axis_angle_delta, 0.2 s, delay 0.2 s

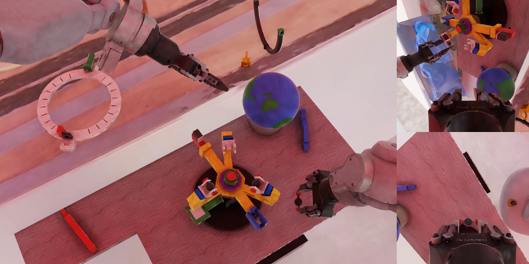R 416 -138 6, 11 25 -96, -98 -13 -14, 37. L 569 69 169, -3 -80 -60, 58 47 -66, 24. Camera 99 29 882, 45 8 -89, 18 -98 0

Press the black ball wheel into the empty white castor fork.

right position: 0.7 2.0 10.9; rotation: 0.45 -0.23 -0.86 10.8; gripper: 0.0
left position: 0.0 0.0 0.0; gripper: 2.5
